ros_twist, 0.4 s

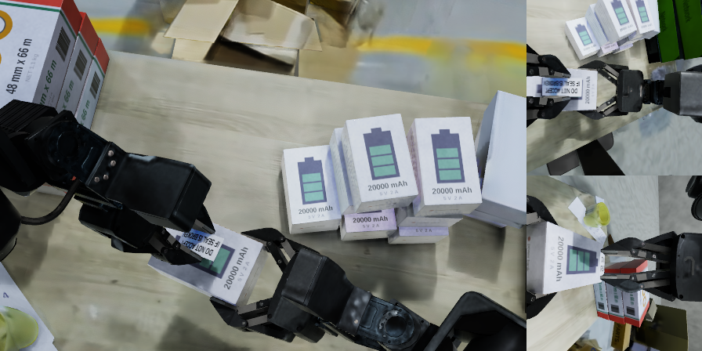R 252 55 202, 22 87 -44, 97 -25 -1, 73. L 269 101 272, -14 -54 -83, -97 24 0, 25. Camera 156 5 899, 29 5 -95, 17 -99 0

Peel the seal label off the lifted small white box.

right_twist: {linear: {x: -0.002, y: 0.002, z: 0.002}, angular: {x: -0.01, y: 0.00, z: 0.01}}
right_gripper: {position: 0.056}
left_twist: {linear: {x: -0.002, y: -0.002, z: 0.002}, angular: {x: 0.01, y: -0.01, z: -0.01}}
left_gripper: {position: 0.015}
